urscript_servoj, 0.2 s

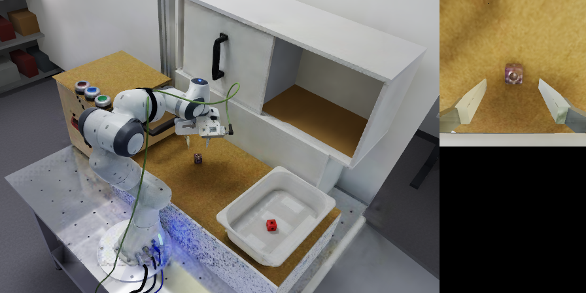R joints 6 -31 4 -150 2 118 3, 359 64 89, -1 0 -100, 79 -61 0, 78. Camera -550 -820 1177, 58 49 -65, 68 -73 6
servoj([0.1036, -0.5440, 0.0722, -2.6256, 0.0287, 2.0663, 0.0446])
rq_move(4)

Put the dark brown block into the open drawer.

servoj([0.1090, -0.5370, 0.0616, -2.6380, 0.0243, 2.0871, 0.0157])
rq_move(1)
